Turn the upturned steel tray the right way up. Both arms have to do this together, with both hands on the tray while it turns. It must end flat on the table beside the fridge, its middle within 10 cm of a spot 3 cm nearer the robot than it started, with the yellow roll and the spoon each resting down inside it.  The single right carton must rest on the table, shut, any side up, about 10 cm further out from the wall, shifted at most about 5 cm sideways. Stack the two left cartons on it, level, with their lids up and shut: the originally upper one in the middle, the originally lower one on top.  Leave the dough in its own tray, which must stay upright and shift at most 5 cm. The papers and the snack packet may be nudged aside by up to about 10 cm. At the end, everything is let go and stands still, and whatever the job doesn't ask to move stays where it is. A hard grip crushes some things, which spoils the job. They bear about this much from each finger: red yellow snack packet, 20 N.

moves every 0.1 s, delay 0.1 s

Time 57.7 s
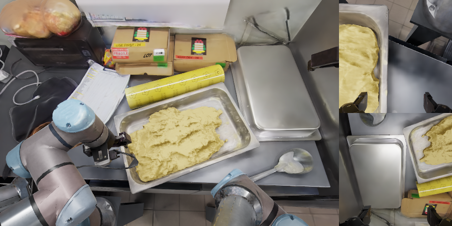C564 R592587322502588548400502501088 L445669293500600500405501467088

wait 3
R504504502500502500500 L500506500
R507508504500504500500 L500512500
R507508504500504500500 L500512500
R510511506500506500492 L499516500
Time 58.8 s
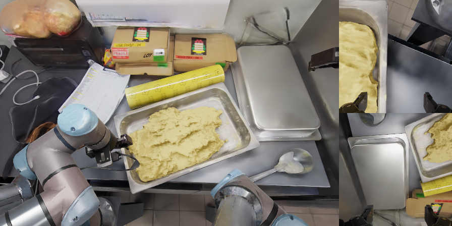C564 R595590324505587548400502507080 L445674293501600501405501467088

R509511506500505501500 L500515500
R510512506500506501492 L500517500
R511513507500506500494 L500519500
R509511506500505500500 L500515500
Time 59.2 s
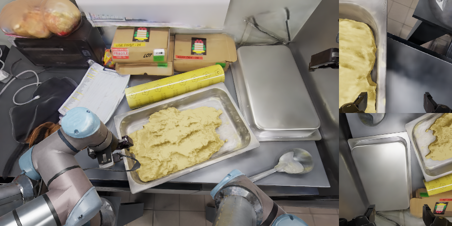C564 R597592325507587548401501512076 L445678293501600501405501467088

R511512506500506500493 L496514499
R512513507500507500495 L492513498
R513515508500508500492 L488509496
R514516509500508500492 L484506495
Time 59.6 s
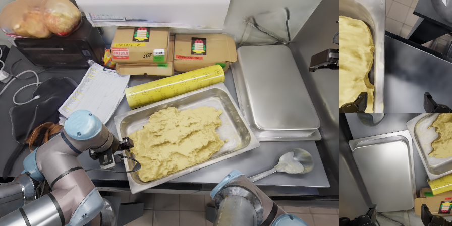C564 R600595327509587548401501517070 L445681293501600500405501467088

R515517509500509500491 L482504494
R515517509500509501492 L481502494
R515517509500509501491 L480501493
R515517509500509501493 L479501492
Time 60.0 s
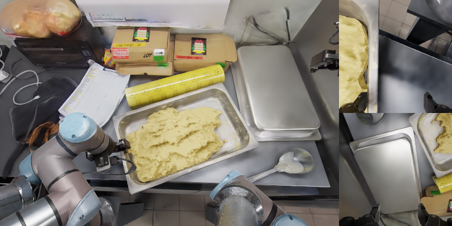C564 R603599329513587547403501524062 L441682291501600501405501467088

R515517510500509500491 L479501492
R515518510500509500492 L479501493
R515518510500509500492 L483496494
R515518509500509500492 L487491496
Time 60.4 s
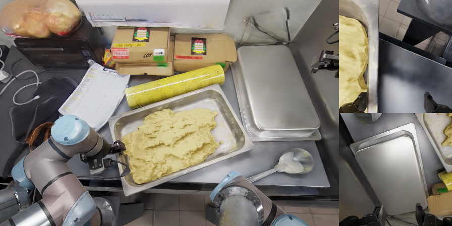C564 R607603331516587546405501531054 L437682290501600501405501467088

R515518509500509501491 L493485498
R515517509500509501492 L499480500
R512513507500507500495 L501483501
R512513507500506500492 L503481502
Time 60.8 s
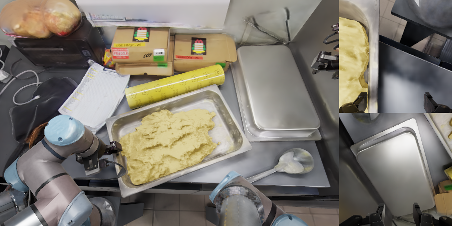C564 R611607334519587545408500539046 L434680289501600500405501467088

R512513507500506500495 L505481502
R510511506500505500500 L504484502
R507508504500504500500 L505483503
R504506503 L505483503
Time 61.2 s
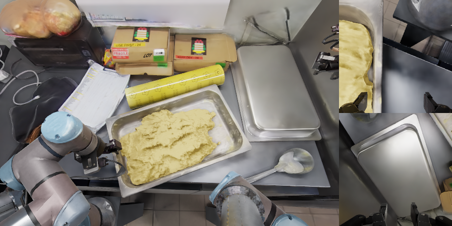C564 R613610335521587544410500543041 L435676289501600500405501467088

R502503501 L504484503
R501502501 L504484502
L504485502
L504486502
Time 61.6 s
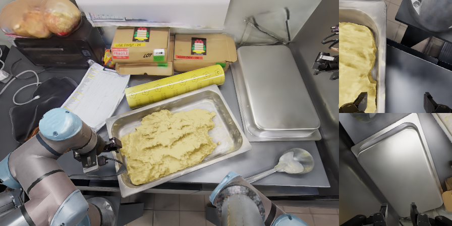C564 R614611336522587544410500545040 L436672290501600500405501467088

L504487502
L504488502
L503488502
L503489502
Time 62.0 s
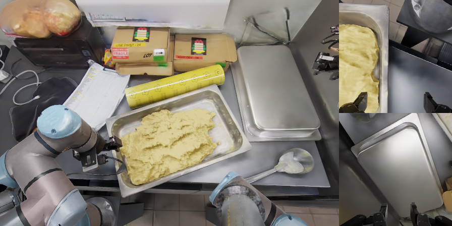C564 R614611336522587543411500545040 L437669290501600500405501467088

L503490502
L502491502
L502492502
L502493501
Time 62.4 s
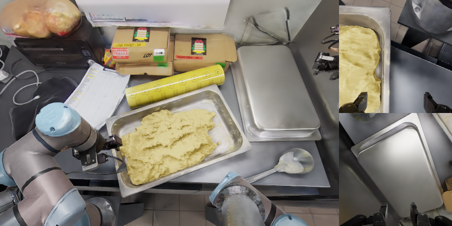C564 R614611336522587543411500545040 L438667290501600500405501467088

L502493501
L502494501
L501494501
L501494501
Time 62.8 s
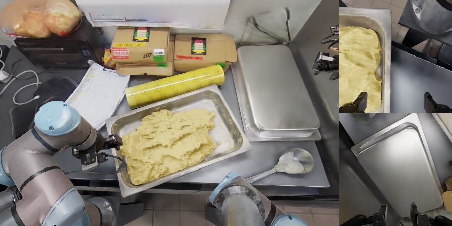C564 R614611336522587543411500545040 L438666290501600500405501467088

L501495501
L501495501
L501495501
L501495501
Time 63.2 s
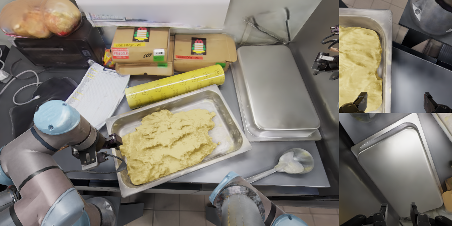C564 R614611336522587543410500545040 L439665290501600500405501467088

L502494502
L502494502
L502494502
L501495501
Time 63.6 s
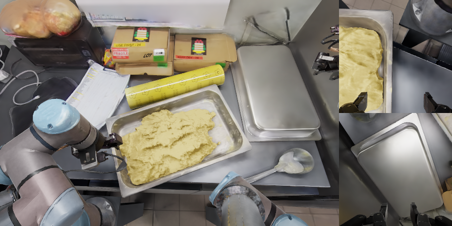C564 R614611336522587543410500545040 L439664291501600500405501467088

L501496501
L500497501
L500498501
hold
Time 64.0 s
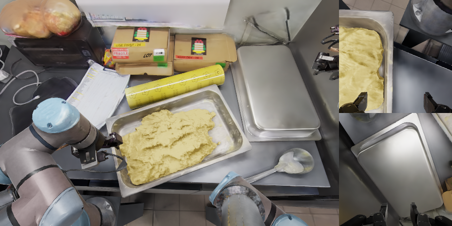C564 R614611336522587543410500545040 L439663291501600500405501467088

hold
L503497503
L512491509500504500500
L527482518501509500500
L547472530501516500500
L569463542502522499500
L593458553503528499500
